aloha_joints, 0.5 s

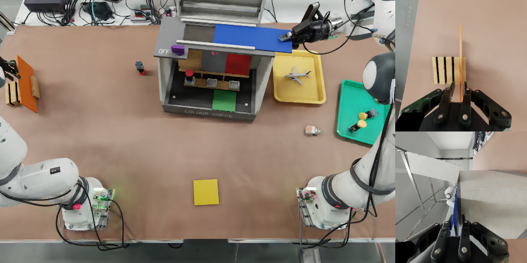R joints 18 27 -29 -105 83 64 -44, 536 -306 360, -30 95 -2, 0 -2 -100, 24. L joints 16 29 22 -101 -15 128 25, 530 914 143, 1 1 -100, 33 -94 0, 26. Camera -88 16 1042, 35 1 -94, 0 -100 -1
[0.285, 0.500, 0.376, -1.754, -0.267, 2.239, 0.437, 0.31, 0.317, 0.464, -0.511, -1.828, 1.451, 1.111, -0.770, 0.28]

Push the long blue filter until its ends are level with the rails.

[0.285, 0.500, 0.376, -1.754, -0.267, 2.239, 0.437, 0.31, 0.231, 0.518, -0.524, -1.661, 1.344, 1.041, -0.805, 0.28]
